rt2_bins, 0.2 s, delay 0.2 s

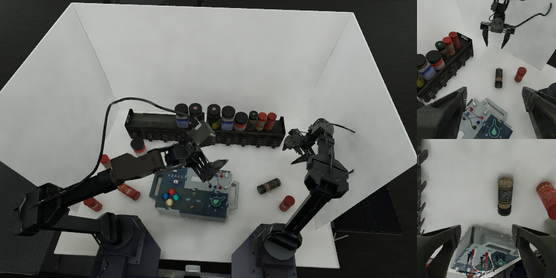R 348 -374 192, -13 39 -91, -92 -39 -3, 65. L 182 -57 486, 46 -70 -54, -84 -54 0, 66. Camera -161 -48 1096, 54 3 -84, 5 -100 0

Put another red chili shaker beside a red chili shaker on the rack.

0 93 124 113 129 131 158 3 128 128 128 128 128 128 0
